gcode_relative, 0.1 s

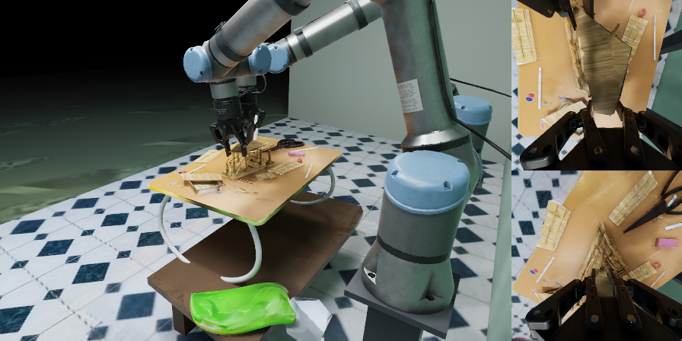R 614 -37 97, -7 6 -100, -71 -71 0, 27. L 542 108 97, -10 -11 -99, -97 -21 12, 49. Camera -67 852 441, 54 -75 -39, -81 -58 0

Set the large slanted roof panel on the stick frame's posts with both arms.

T1 G91 G1 X4.3 Y0.1 Z0.5 A0.0 B0.1 C1.2 S0.0
T2 G91 G1 X1.4 Y-1.4 Z0.3 A0.1 B-0.1 C0.9 S8.6
